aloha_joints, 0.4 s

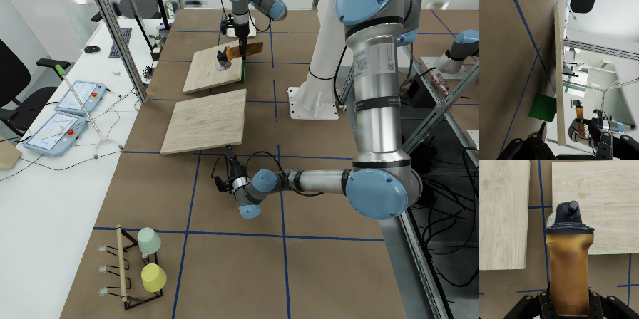R joints 35 -41 110 -123 117 66, 392 -79 254, -9 0 -100, -7 -100 1, 54. L joints -45 -81 -88 -51 107 46, 441 466 128, 28 -96 -9, 27 -1 96, 75. Camera 374 1121 1000, 3 -57 -82, -100 -3 -1
[-0.781, -1.418, -1.536, -0.886, 1.865, 0.810, 0.85, 0.604, -0.720, 1.915, -2.146, 2.034, 1.160, 0.62]

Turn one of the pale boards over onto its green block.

[-0.772, -1.429, -1.517, -0.896, 1.860, 0.805, 0.85, 0.610, -0.719, 1.905, -2.143, 2.045, 1.139, 0.16]
